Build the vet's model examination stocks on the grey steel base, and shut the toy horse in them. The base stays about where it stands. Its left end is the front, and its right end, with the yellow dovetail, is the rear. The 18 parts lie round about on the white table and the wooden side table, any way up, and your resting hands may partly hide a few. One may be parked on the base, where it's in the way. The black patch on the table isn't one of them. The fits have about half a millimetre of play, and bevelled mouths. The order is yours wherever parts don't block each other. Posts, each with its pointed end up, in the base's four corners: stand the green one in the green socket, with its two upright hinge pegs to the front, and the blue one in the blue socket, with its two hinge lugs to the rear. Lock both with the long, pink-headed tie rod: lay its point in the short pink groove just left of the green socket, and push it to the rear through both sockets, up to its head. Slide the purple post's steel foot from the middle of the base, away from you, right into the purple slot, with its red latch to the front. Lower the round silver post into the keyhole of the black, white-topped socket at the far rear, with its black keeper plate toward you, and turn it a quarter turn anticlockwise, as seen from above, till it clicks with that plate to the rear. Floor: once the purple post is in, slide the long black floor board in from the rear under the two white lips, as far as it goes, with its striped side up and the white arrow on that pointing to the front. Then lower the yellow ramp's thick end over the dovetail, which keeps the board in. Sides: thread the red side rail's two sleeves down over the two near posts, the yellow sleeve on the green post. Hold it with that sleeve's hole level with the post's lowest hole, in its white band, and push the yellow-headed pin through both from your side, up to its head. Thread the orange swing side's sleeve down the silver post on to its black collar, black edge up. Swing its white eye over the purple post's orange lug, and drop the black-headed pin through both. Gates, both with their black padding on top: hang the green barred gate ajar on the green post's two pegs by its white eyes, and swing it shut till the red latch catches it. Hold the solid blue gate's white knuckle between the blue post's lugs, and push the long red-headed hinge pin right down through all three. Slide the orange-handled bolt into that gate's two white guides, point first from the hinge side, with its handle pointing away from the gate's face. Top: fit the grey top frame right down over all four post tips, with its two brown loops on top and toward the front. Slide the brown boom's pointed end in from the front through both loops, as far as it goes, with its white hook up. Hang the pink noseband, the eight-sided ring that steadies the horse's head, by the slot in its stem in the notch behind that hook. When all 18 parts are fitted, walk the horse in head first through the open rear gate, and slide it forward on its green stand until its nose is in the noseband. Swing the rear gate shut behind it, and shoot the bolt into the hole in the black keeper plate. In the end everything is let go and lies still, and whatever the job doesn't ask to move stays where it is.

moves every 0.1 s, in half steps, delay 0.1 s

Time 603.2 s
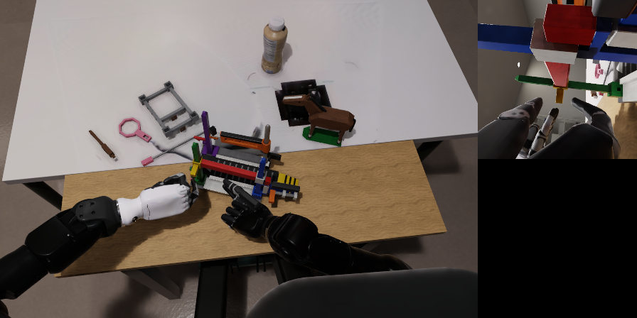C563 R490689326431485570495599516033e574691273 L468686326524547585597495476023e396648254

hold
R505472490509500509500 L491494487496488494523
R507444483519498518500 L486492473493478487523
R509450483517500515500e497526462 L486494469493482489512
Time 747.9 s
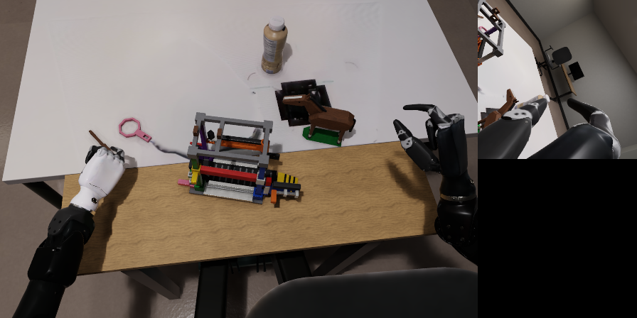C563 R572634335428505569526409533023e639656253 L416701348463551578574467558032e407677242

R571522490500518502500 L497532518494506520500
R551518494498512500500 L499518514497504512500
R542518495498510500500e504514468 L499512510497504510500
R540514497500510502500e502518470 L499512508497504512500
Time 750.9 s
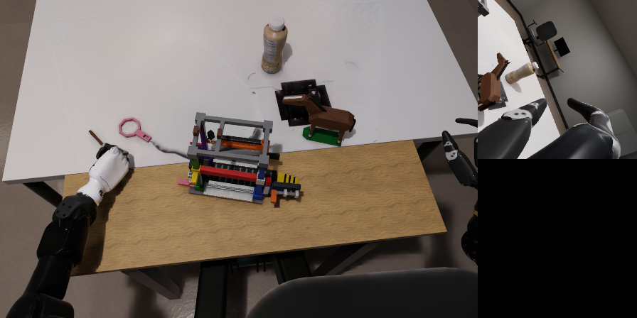C563 R592639333441503581533410527023e642659239 L413712356457548577583487554032e412674254

L495504514
L497502514
L497502516
L497502510
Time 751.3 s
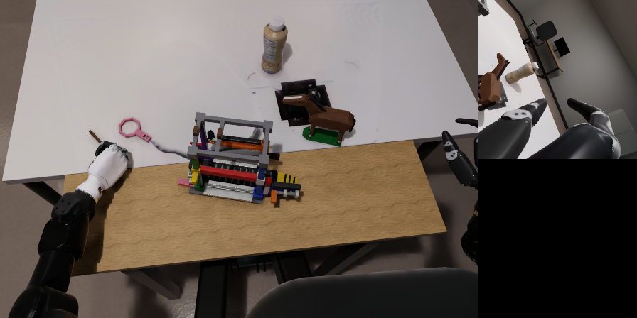C563 R592639333441503581533410527023e642659239 L412713359457548577583488554032e413674256

L500500504
hold
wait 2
L500504500
L500506500
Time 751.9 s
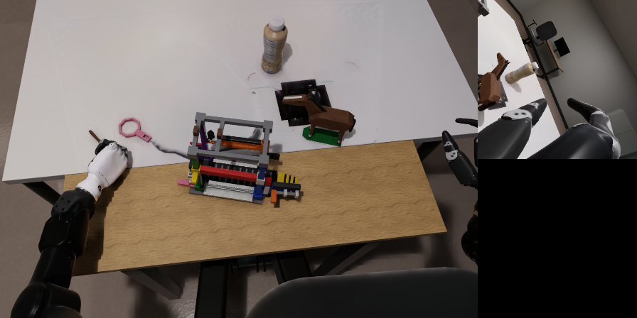C563 R592639333441503581533410527023e642659239 L412713359457548577583487554032e414674258

L502506500
L502506500
L502506500
L502506500
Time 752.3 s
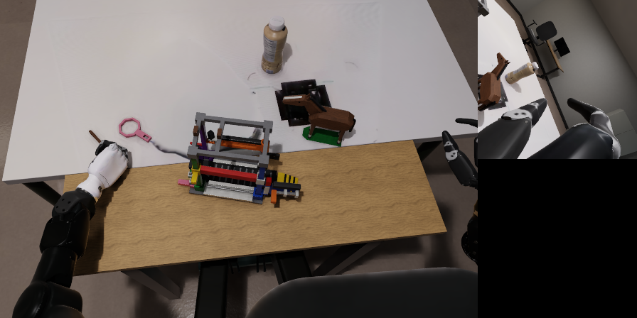C563 R592639333441503581533410527023e642659239 L412714359457548577583487554032e415674258

L502506500
L502506500
L500506500
L502506502
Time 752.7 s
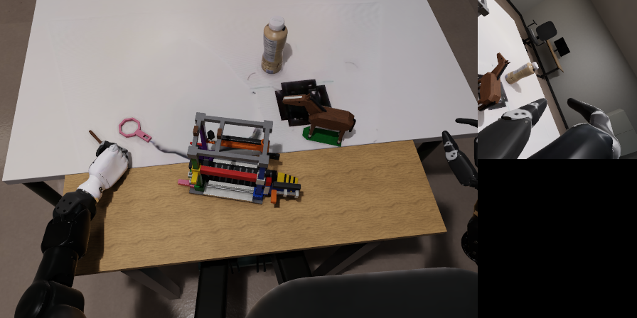C563 R592639333441503581533410527023e642659239 L412716359457548577583487554032e415674258

L502506502
L502508500
L502508498
L502510498
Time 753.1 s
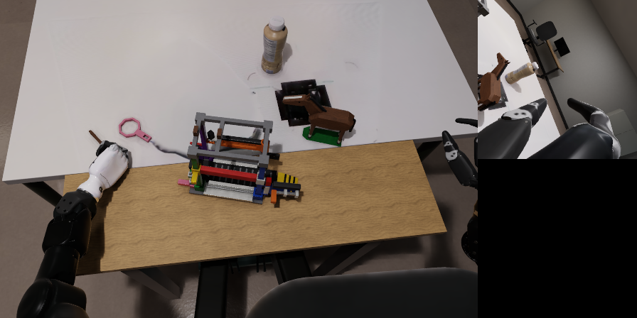C563 R592639333441503581533410527023e642659239 L412715359457547577583487554032e416674259

L500500500
hold
hold
L498504498
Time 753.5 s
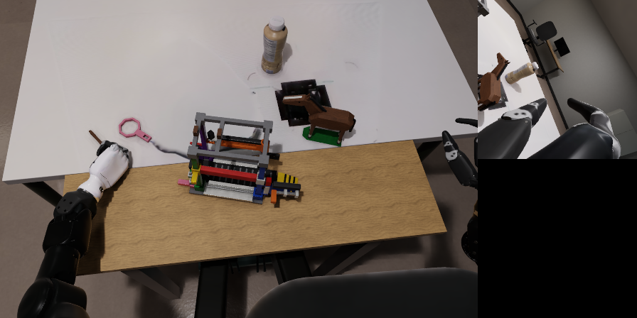C563 R592639333441503581533410527023e642659239 L412715359457547577583487554031e416674259

L498504498
L500504496
L500506496
L500508496
L498508498
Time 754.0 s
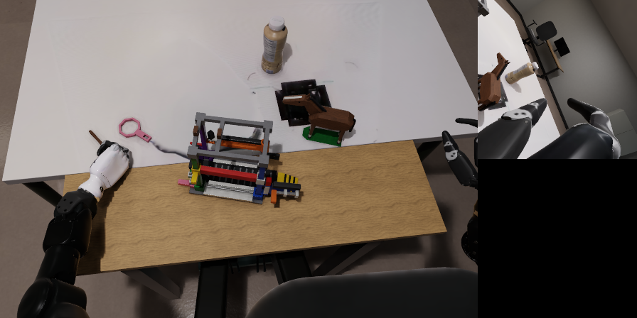C563 R592639333441503581533410527023e642659239 L412715359458547577583487554031e416674259

L496508498
L500500500
L500500500
hold
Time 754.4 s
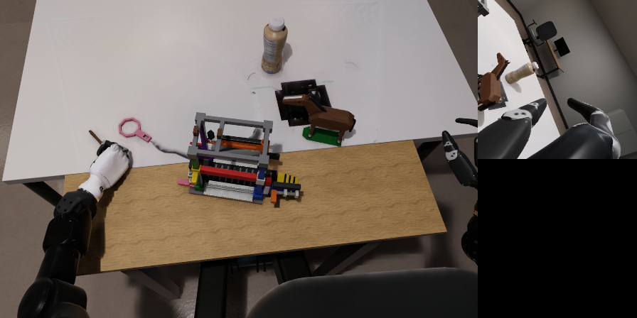C563 R592639333441503581533410527023e642659239 L412715360457547577583487554031e416674259

L498504498
hold
L498504498500502500470
L496508496500502500470
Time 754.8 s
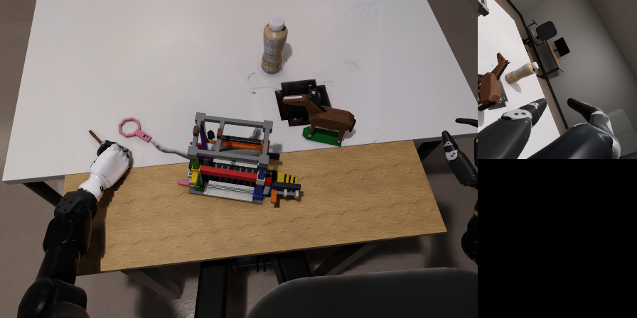C563 R592639333441503581533410527023e642659239 L412716359458547577584487553012e416674259

L496504498500500500491
L498504498500500500491
L500482498500500500491
L500462498
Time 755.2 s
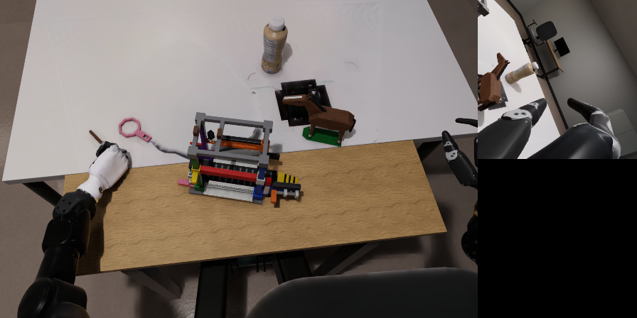C563 R592639333441503581533410527023e642659239 L413715359458548577584487553012e414673258

L498448500
L492444499
L494462502
L496482502
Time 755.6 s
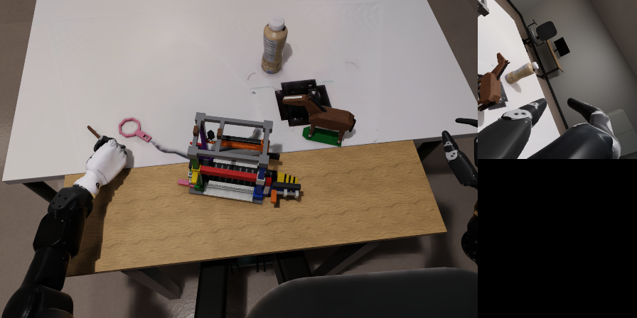C563 R592639333441503581533410527023e642659239 L413707359458548577584488553012e411672256

L496496500
L498496502
L500496502
L500496502
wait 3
L491484481505492486491
L483470463508484475491
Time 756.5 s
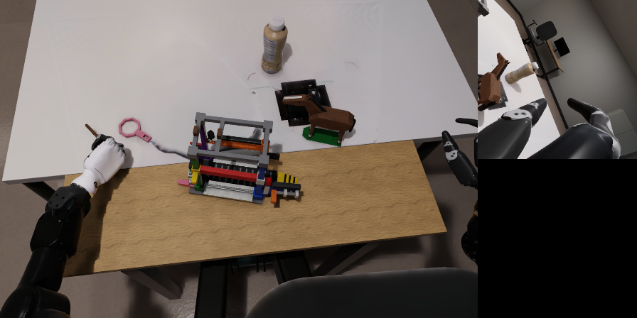C563 R592639333441503581533410527023e642659239 L412705359459548577582483555012e409672253

L478468446506482470491
L479474438504484470491
L487474439502486470491
L491474439501486468491
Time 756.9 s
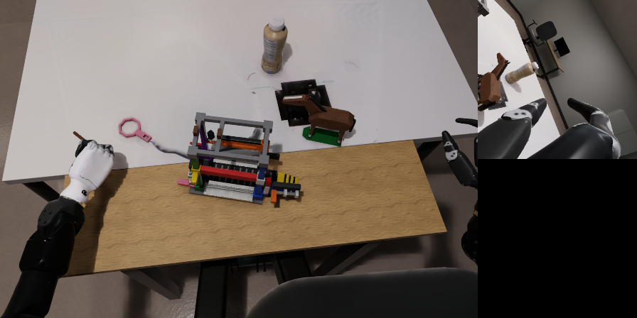C563 R592639333441503581533410527023e642659239 L409698349461554575568462563012e405674242

L499474442499486468491
L504474444499488468491
L510476449497490468491
L512478451497492466491
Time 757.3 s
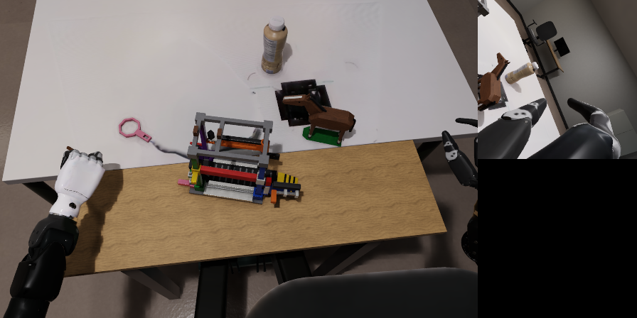C563 R592639333441503581533410527023e642659239 L410691339469563571550448569012e403676231

L517478457497494466491
L519480461495492467491
L520480470495492467491
L522478476497494466491
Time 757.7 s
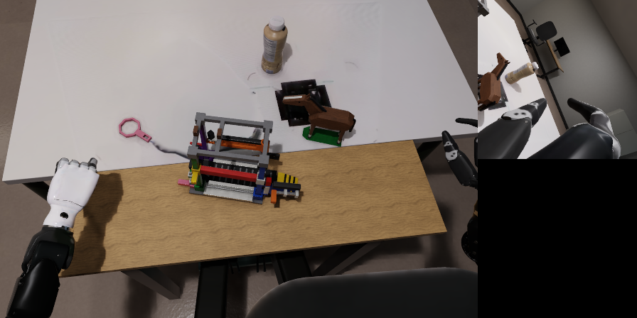C563 R592639333441503581533410527023e642659239 L414686331485573567530439573012e403678225

L521480484497494464491
L523482490497492464491
L522480498499492464491
L522480504501494464491
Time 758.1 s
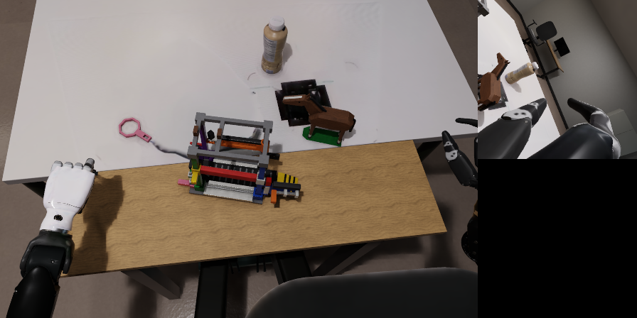C563 R592639333441503581533410527023e642659239 L418683329501576565510436576012e405681224

L519484508499494464491
L521484508497494464491
L521484508497496468491
L520486506498500472491
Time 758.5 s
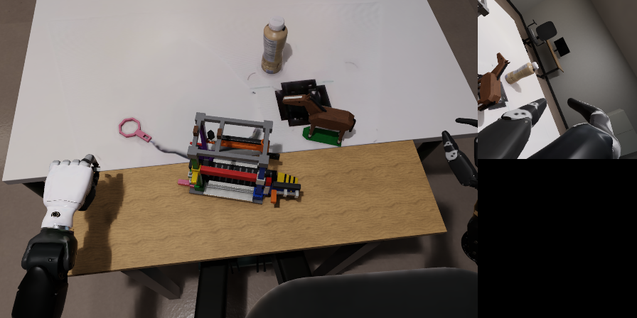C563 R592639333441503581533410527024e642659239 L422680330518576563492438578012e408683225

L516488505500500476491
L512492503498498480491
L514494503498500480491
L516490503498500480491
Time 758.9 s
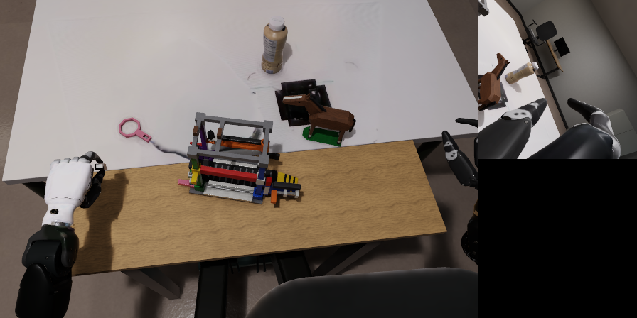C563 R592639333441503581533410527024e642659239 L424679331529573562484440579012e410685227

L512492503497500484491e521516512
L508494503499500492491e517514507
L506496500
hold
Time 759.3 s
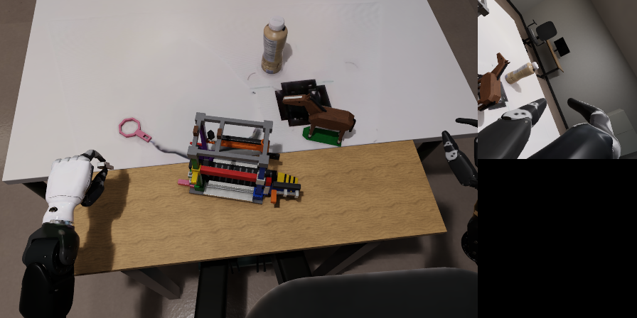C563 R592639333441503581533410527024e642659239 L425678331534572560479443580012e413687228

hold
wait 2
L510496501497502484491
L522492502494504469491
L524488502495504465491
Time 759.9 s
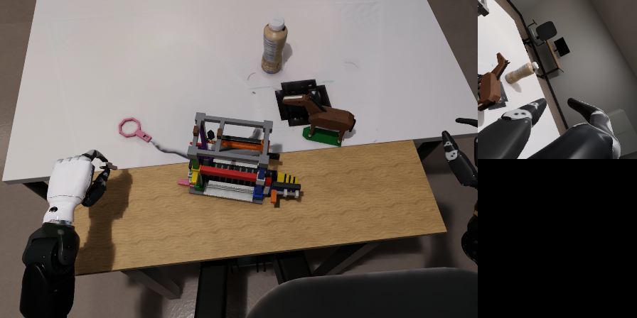C563 R592639333441503581533410527024e642659239 L428677331545568558474448582012e414688230

L524486502495504463491
L522484502493504463491e530518520
L522484502493504465491e534518525
L522480504493504463491
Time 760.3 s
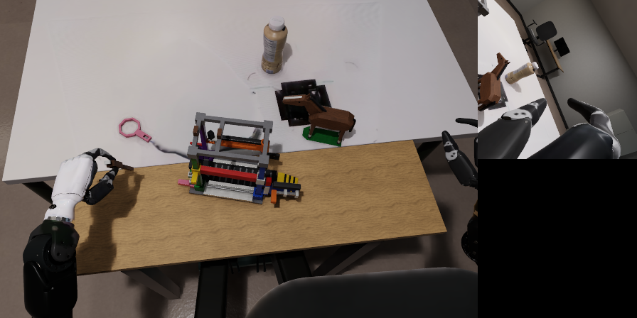C563 R592639333441503581533410527024e642659239 L433674330563557552466461585012e418690233

L520480502493506463491
L516480501493506463491
L514480501493504463491e530512524
L514480503491504463491e534512529
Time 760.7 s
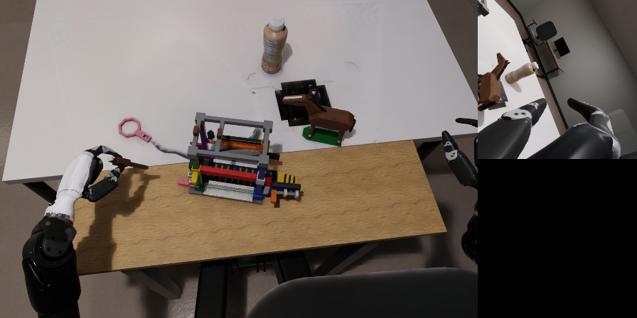C563 R592639333441503581533410527024e642659239 L436672330577544547462473588012e422692236

L518478505491506463491
L515480507493506463491
L513482509493508465491
L513486511491508465491
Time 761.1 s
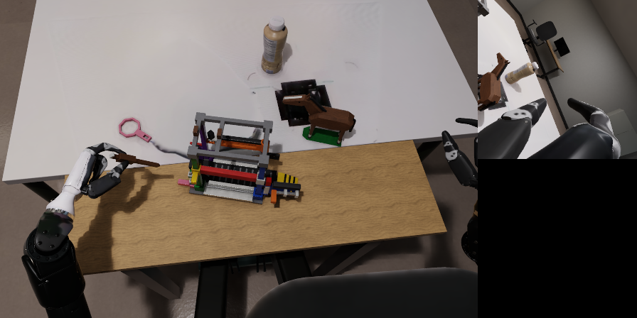C563 R592639333441503581533410527024e642659239 L440668331588525540462489592012e428693241

L511484515491508465491e529500536
L511484517491510463491e560504557
L512482521493510461491
L516476527497510458491e582492577
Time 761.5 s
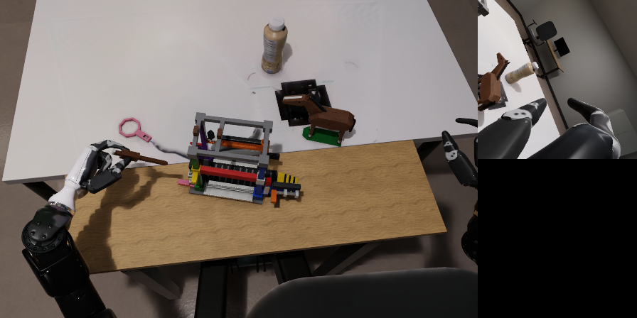C563 R592639333441503581533410527024e642659239 L441667333594507532467505594012e436693250

L518476529497512460491
L514480531497512462491
L513480533499512462491
L513486535501512464491
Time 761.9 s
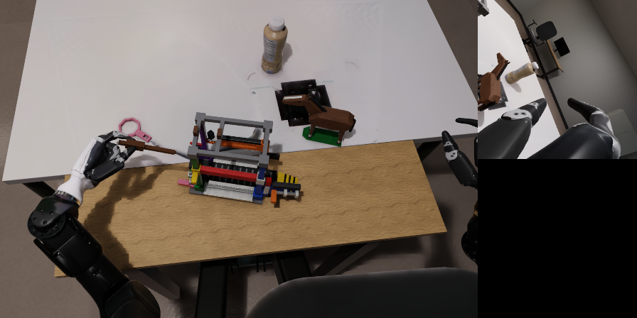C563 R592639333441503581533410527024e642659239 L444664339595479524479515597012e447690261

L513492533501512468491
L512494525502508478491e488494505
L511496519503506484491e482498497
L507512515499506492491
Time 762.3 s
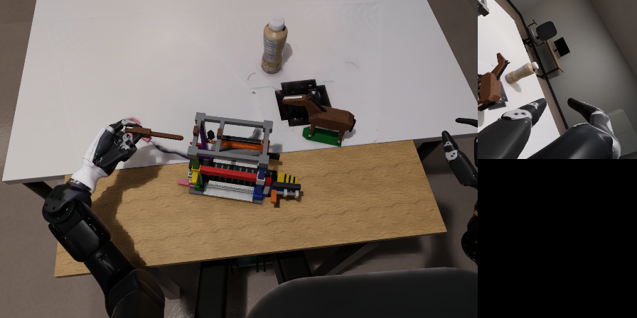C563 R592639333441503581533410527024e642659239 L447662343592464517488515598012e448688265

L505512514499506490491
L507504515501506490491
L509498515503504490491e484496499
L507498515503504490491e480496496
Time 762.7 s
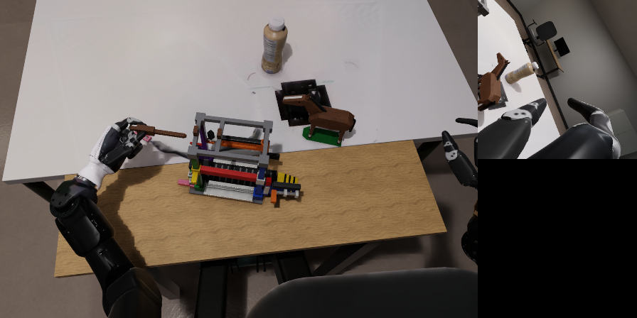C563 R592639333441503581533410527024e642659239 L449662346589456513493515599012e447687265

L505510508
L498510504
L498502502
hold
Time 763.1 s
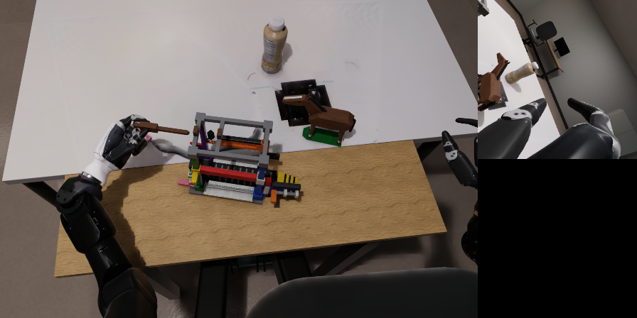C563 R592639333441503581533410527024e642659239 L449664347589455512494516599012e445687265

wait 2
L504500502498498498491
L510498505494498496491
L510498505494498496491
L508500503
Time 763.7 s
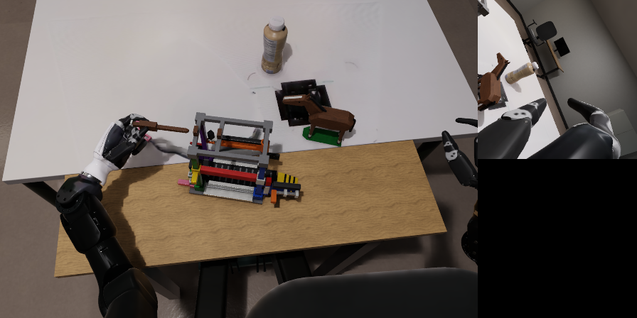C563 R592639333441503581533410527024e642659239 L450663348588454514493518598012e445687265

L504502500e493504491
L502504500e489502491
L502508498
hold
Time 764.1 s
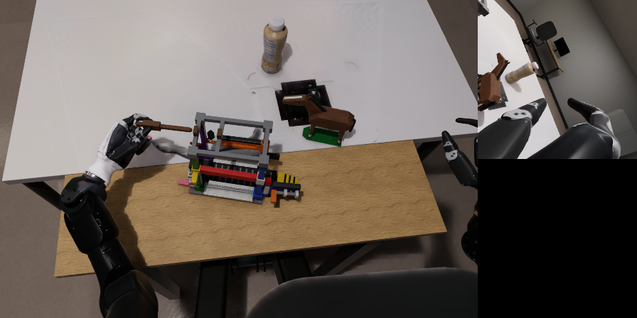C563 R592639333441503581533410527024e642659239 L451664348588454515493518598012e446688264

hold
hold
hold
hold
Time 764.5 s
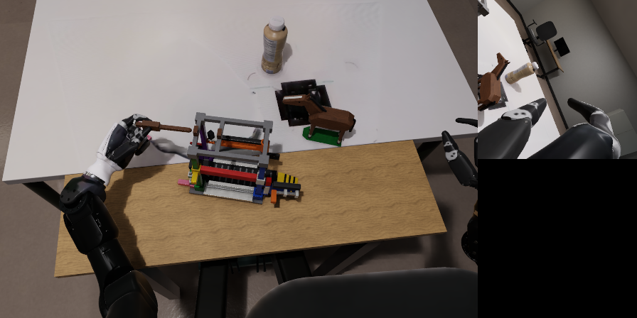C563 R592639333441503581533410527024e642659239 L451664348587454515493518598012e445688264

hold
hold
L494498502
L490496501500502500491
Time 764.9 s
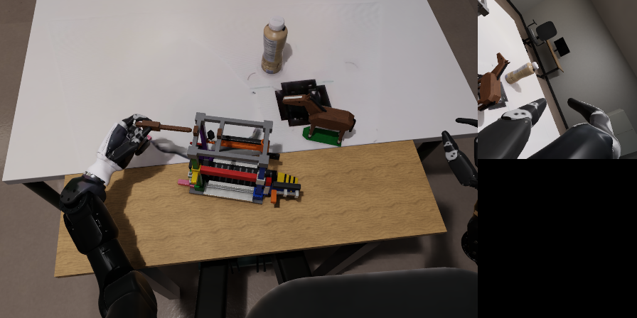C563 R592639333441503581533410527024e642659239 L450664348587454515493519598012e445688264

L488496501
L498496500
L508496499e485502491
L512498497e485504487
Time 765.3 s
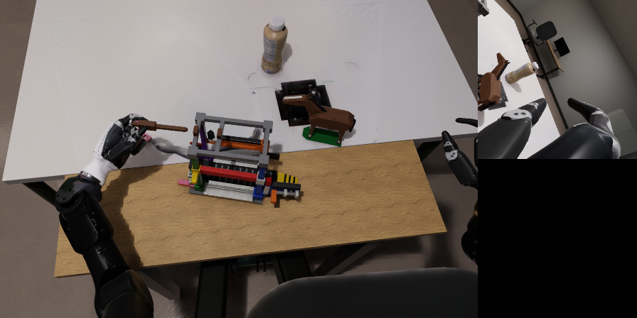C563 R592639333441503581533410527024e642659239 L450663348587453514494518598012e443688263

L512508497
L506506498
L504500500
hold
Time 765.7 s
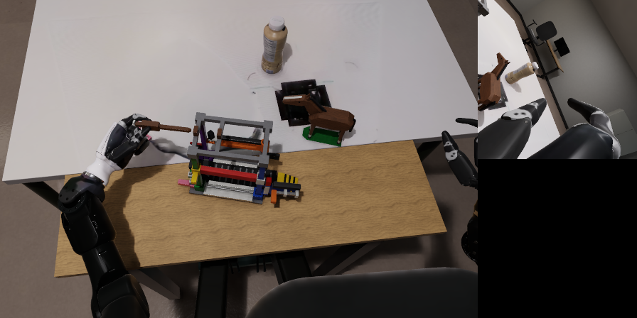C563 R592639333441503581533410527024e642659239 L451663347588454514494518598012e442688262

hold
L506500500
L508500499502502500491
L508500499
L508500499
L508500499e492502493
L510500499e491502491
L508506499
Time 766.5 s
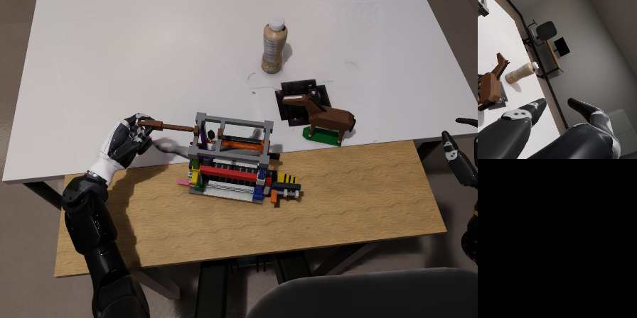C563 R592639333441503581533410527024e642659239 L453663347587453513495518598012e442689261

L508504497
L508500499
L506500498
L508500499
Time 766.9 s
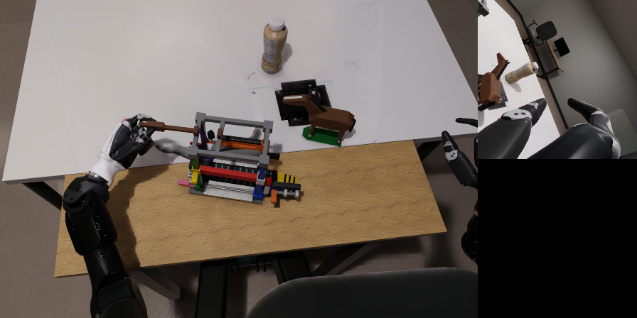C563 R592639333441503581533410527024e642659239 L453663347588454514494518598012e441689260

L512500499e491504491
L516502499e489504489
L516506495
L510502495
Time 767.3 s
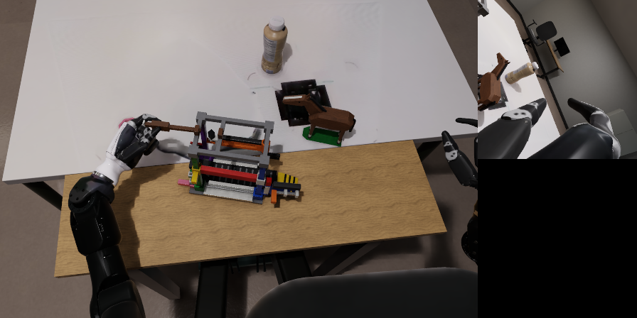C563 R592639333441503581533410527024e642659239 L456664347588454513495518598012e441690259

L514500497
L514500497
L516500497e495504492
L516500497e491502489
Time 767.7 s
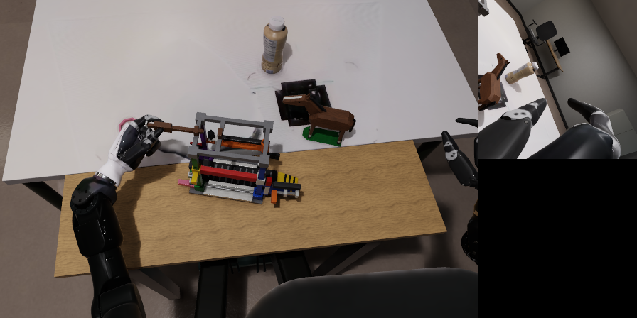C563 R592639333441503581533410527024e642659239 L458663347587453514494518598012e441691258

L518504495
L512504497
L514502497
L520502498e493502491
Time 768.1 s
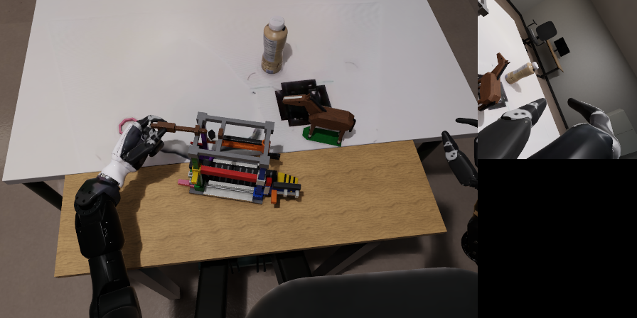C563 R592639333441503581533410527024e642659239 L459663346588454515493518598012e440691257

L524502496e489502491
L516504495
L514504495
L516502497
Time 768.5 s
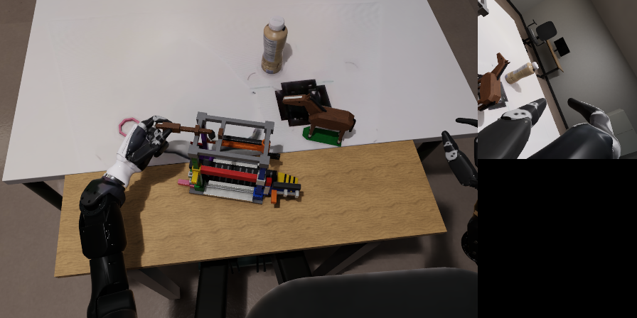C563 R592639333441503581533410527024e642659239 L462663346588454515493518598012e439691256

L520500496
L520500498e485498493
L500500500500500500491
L500500500500500500491
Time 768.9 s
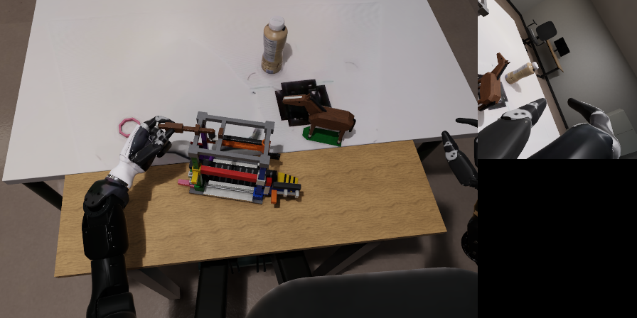C563 R592639333441503581533410527024e642659239 L464663346587453514494518598012e438691255

L498498500
L500498500
L500500500502502500491
L498500498
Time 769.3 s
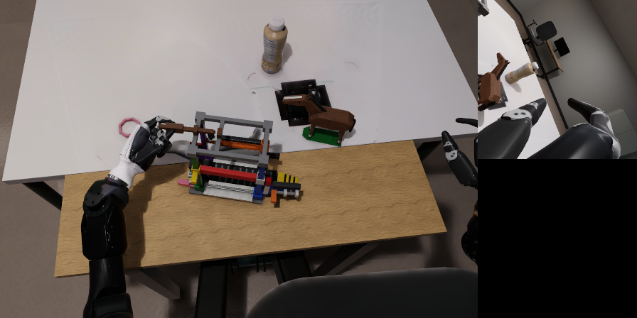C563 R592639333441503581533410527024e642659239 L463663346587453514494518598012e437691255

L502500498
L508498497e480494494
L510498497e476494494
L512502495
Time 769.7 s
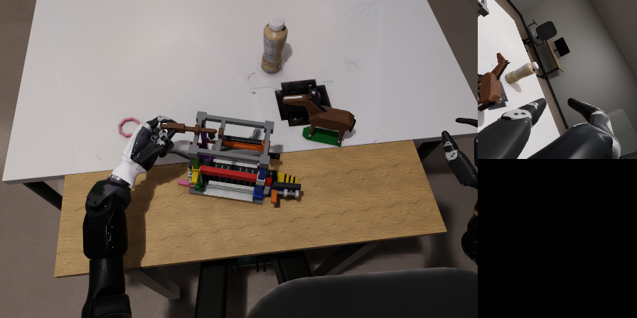C563 R592639333441503581533410527024e642659239 L464663346587453514494518598012e436691254

L514500495
L518500495
L520500496e488496497
L522500496e484494499
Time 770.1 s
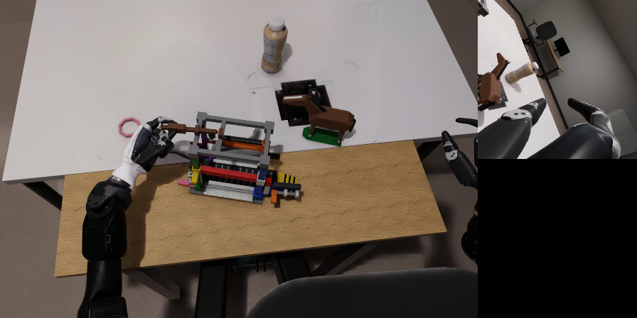C563 R592639333441503581533410527024e642659239 L465663346586452516492518598012e434691253

L500500500500500500491
L500500500
hold
hold
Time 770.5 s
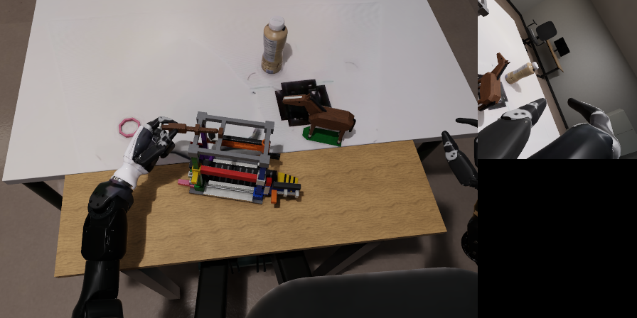C563 R592639333441503581533410527024e642659239 L465663346586452516492518598012e432690253

L502502498500504504491
L502504496502508506491
L508502497502506506492
L508500499e482490501
L510500499e482492499
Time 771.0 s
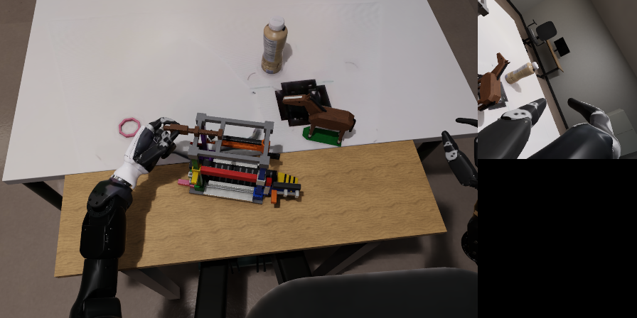C563 R592639333441503581533410527024e642659239 L466664345588454514494518598012e430689253

L514500495
L518500495
L500500500500500500492
L500500500
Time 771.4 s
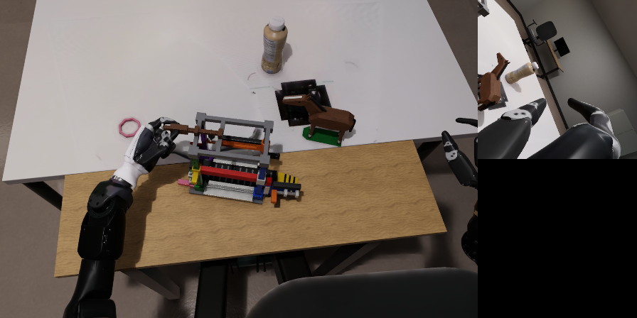C563 R592639333441503581533410527024e642659239 L466663345588454515493518598012e429688253

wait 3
L500502500500502500492
L504502500
L508500499e488492501
L512500497e486492499
